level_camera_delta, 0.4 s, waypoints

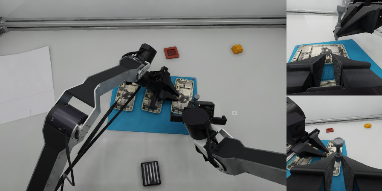R 168 577 231, 4 56 83, 100 2 -6, 16. L 122 616 273, 82 51 -25, -28 -1 -96, 19. Camera 636, 0 91 41, 100 0 0

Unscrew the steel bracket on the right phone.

R510513491494484497484 L498510498499500503499
